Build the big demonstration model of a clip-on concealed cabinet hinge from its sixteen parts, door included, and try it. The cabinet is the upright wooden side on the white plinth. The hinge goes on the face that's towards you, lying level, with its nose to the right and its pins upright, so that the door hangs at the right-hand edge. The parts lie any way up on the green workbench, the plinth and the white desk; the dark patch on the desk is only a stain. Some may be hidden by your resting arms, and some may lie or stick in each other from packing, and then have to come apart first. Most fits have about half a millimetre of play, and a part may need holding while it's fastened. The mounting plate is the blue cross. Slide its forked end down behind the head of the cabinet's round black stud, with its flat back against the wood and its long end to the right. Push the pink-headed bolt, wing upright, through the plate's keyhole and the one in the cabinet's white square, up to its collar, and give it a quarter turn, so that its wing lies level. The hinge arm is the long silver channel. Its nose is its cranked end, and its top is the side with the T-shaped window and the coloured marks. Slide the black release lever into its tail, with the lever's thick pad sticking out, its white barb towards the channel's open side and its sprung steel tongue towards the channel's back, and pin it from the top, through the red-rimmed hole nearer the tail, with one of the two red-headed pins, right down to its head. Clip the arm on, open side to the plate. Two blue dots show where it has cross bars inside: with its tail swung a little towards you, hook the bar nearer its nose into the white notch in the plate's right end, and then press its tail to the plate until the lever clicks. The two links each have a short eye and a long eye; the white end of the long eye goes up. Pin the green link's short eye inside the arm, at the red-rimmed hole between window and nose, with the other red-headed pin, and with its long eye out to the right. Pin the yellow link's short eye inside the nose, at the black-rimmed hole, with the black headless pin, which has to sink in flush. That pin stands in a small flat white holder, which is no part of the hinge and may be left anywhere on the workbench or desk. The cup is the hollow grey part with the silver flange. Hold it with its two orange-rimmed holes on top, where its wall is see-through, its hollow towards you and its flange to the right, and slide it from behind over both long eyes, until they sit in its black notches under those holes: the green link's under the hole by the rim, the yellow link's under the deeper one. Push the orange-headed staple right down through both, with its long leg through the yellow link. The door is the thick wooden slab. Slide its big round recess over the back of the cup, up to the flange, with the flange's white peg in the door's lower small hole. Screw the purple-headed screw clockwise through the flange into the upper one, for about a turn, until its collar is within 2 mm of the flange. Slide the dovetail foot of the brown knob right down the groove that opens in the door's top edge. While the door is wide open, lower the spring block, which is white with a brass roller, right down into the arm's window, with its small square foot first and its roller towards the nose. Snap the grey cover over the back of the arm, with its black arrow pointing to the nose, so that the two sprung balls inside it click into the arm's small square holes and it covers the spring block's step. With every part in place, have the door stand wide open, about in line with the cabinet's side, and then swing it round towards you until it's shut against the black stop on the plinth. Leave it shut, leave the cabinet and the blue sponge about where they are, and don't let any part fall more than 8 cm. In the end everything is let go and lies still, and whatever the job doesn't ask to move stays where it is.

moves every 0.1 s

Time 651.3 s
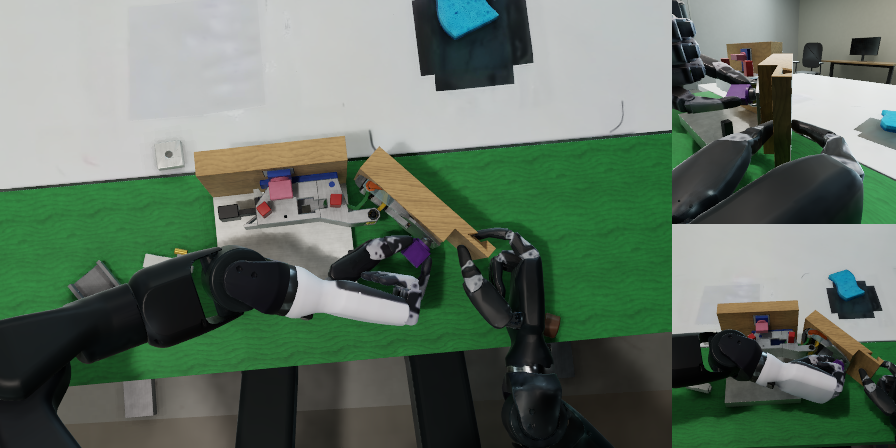C583 R541780281421496562562499579014e599786187 L524775277559529575567534434025e424736246

R498500499 L501499502512499514490
R498500499 L501499502513500514490
L501499502513500514490
L501499502513500515490
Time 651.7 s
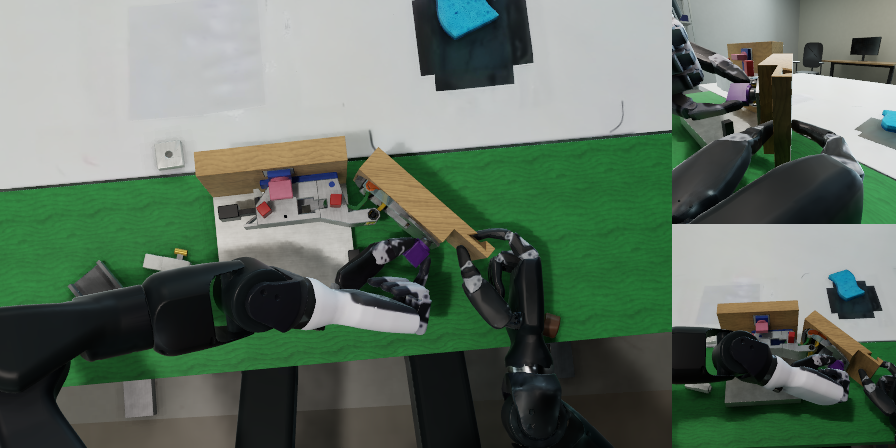C583 R540780281421496561561499579014e599786187 L524775276554526580559556442025e427728249

L502498502513500515490e519465512
L502498502513500515490e523462512
L502498502513501515490
L502498502514501515490
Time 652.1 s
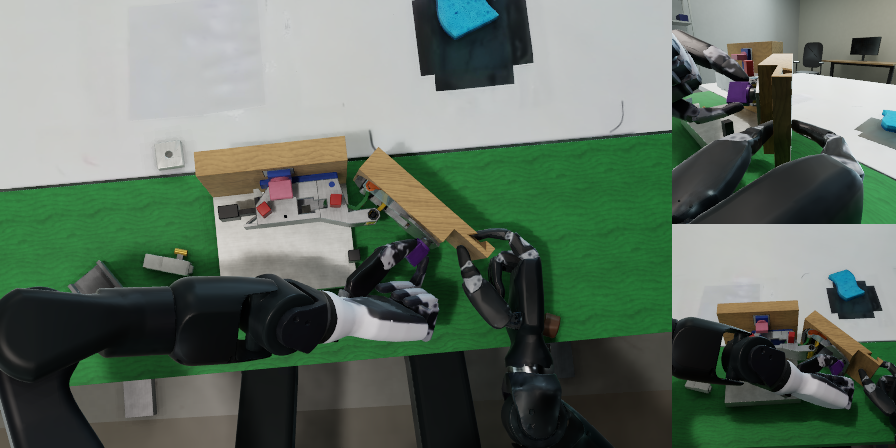C583 R540780281421496561562499579014e599786187 L524775276549523584546575453025e434716252

L502498502514500514490e531466508
L502499502514500514490e536463507
L502498503514501516490
L503497502514501516490
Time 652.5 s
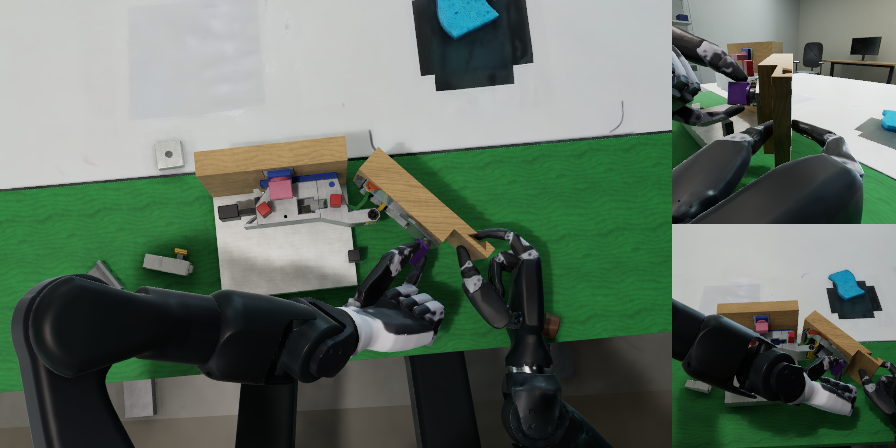C583 R540780281421496561561499579014e599786187 L525776276544517588532589467025e447704254

L503498503514501515490
L503498502514502516490
L503498502514502516490e563464488
L503498502514502516490
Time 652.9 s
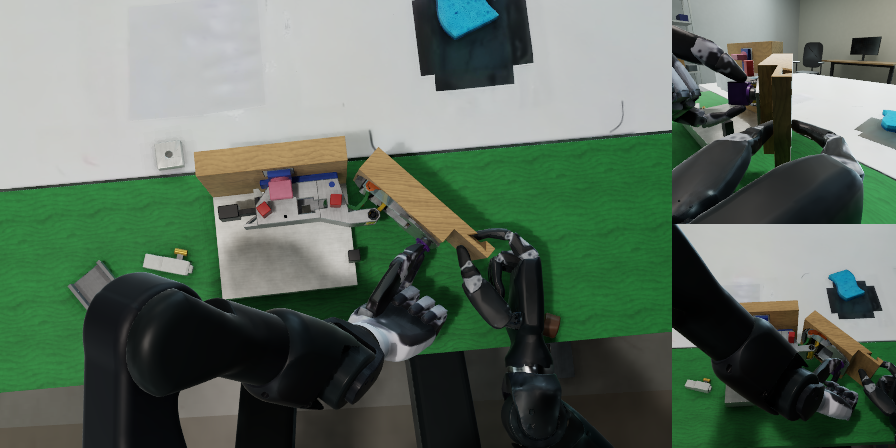C583 R540780281421496561561499579014e599786187 L525776276542511590513597482025e467691251

L503498502515502516490
L503498502514502515490e563482477
L503498502514502515490
L503498502514502515490
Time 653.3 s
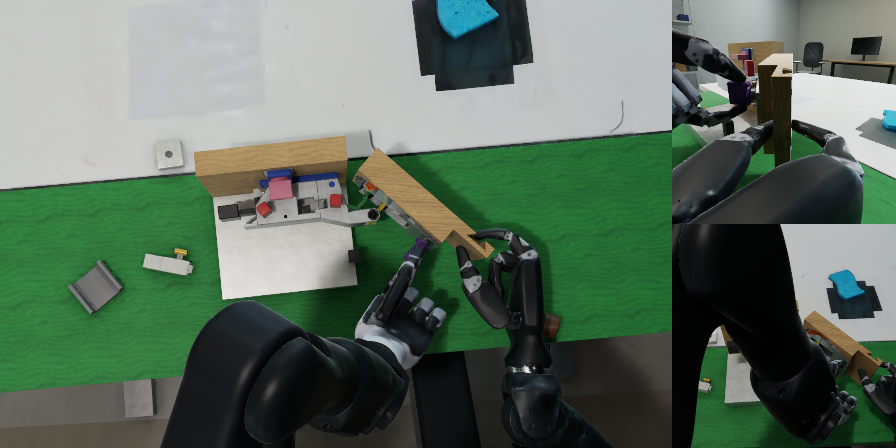C583 R540780280421496561561499579014e599786187 L525776276541504591494600498025e488685244

L504498501514501515490e561497468
L504499502510501510490e543499476
L505498502505502505490
L504499502
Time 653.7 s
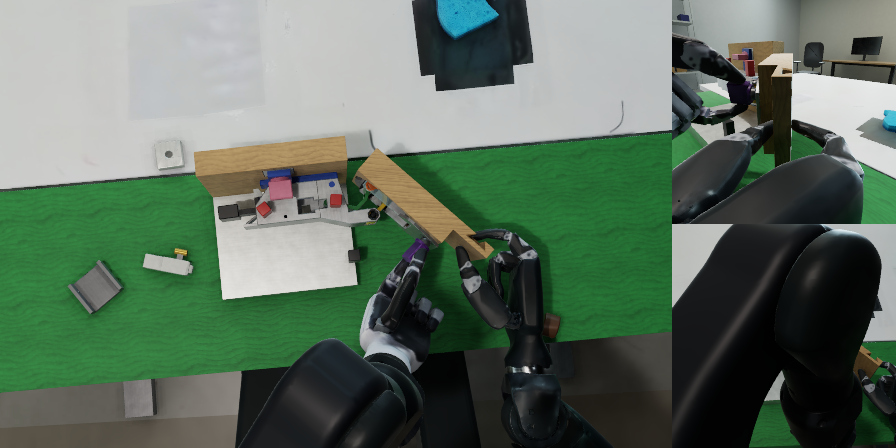C583 R540780280421496561561499579014e599786187 L524776276541500591483598508025e500685238

L503498502
L504498502
L504499502
L503499502
L503499502
L503499502501501499527
L503499502501501499527
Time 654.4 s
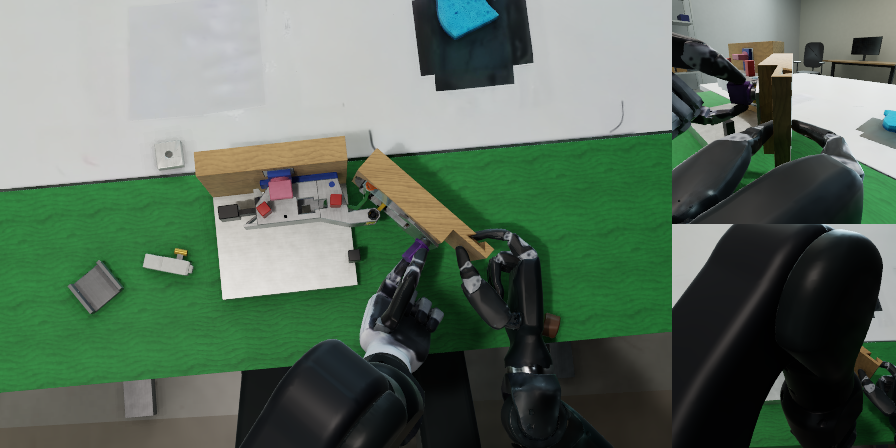C583 R540780280421496561561499579014e599786187 L525776276542500591483598508032e501685237

L503499502501500499519
R503500502 L502499502501500499505
R503501501 L502499502
R503500501 L501499502
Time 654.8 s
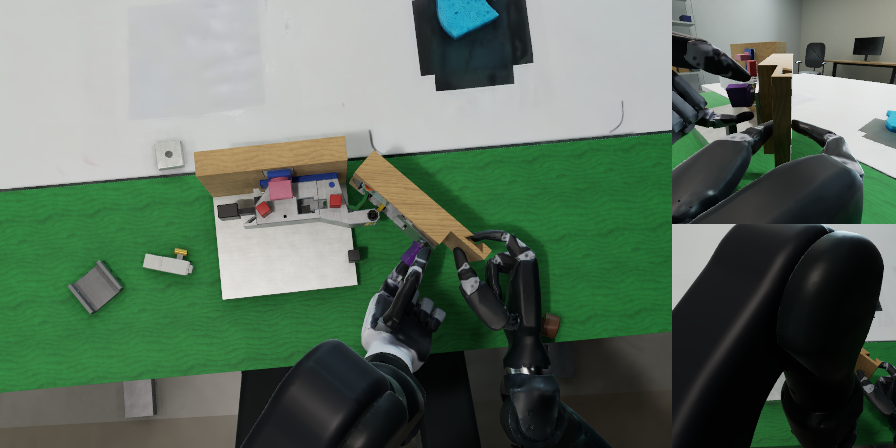C583 R539780280420496560560499580014e599786187 L525776276542499591483598509040e501685237

R503501501 L501499502
R502500501 L499498500499499500500
R502500502 L496497498498499501500
R503500502 L496496498e509490489
R503500501 L497496499494500495500e497488496
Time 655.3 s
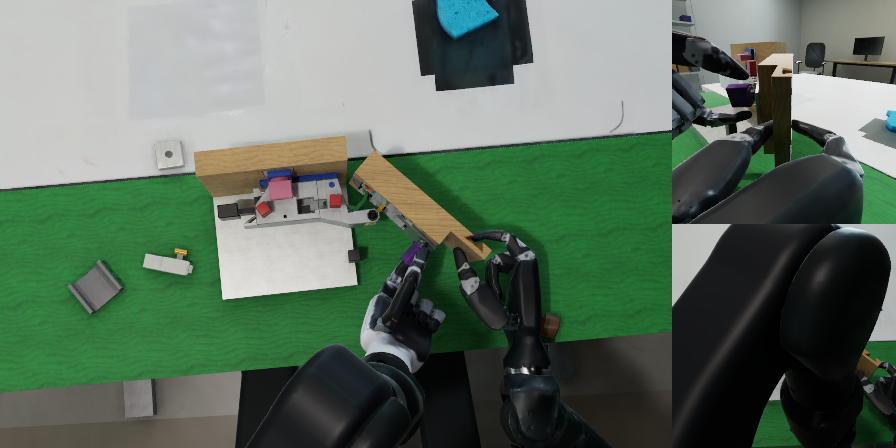C583 R539780280420496560560499580014e599786187 L525775276542501591485599505040e500683237

R503501501 L498497501490500490500
R502501501 L496497502488499487500
R502500502 L494498504488498486500
R502500502 L494500502487498486500
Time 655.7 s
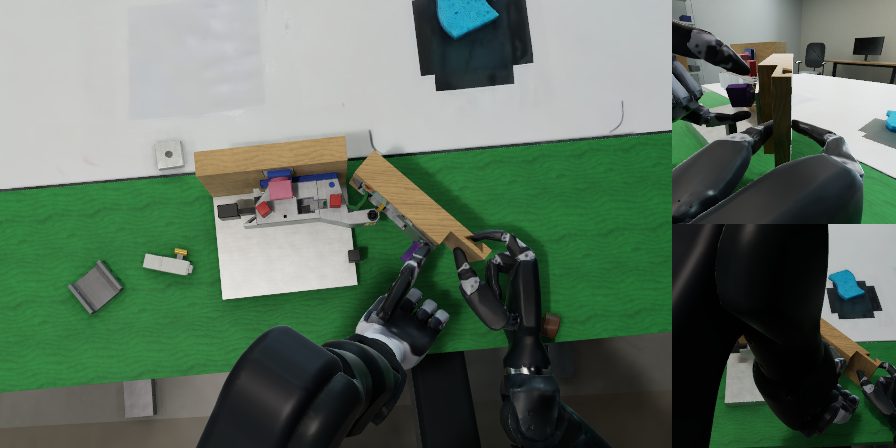C583 R539780280420496560561499580014e599786187 L526774276544507590499600493040e492680240

R503501501 L495501501486498486500
R503500501 L496500502487499486500
R503501501 L496499503487499485500e446511520
R502500501 L496500504487498485500e444516519
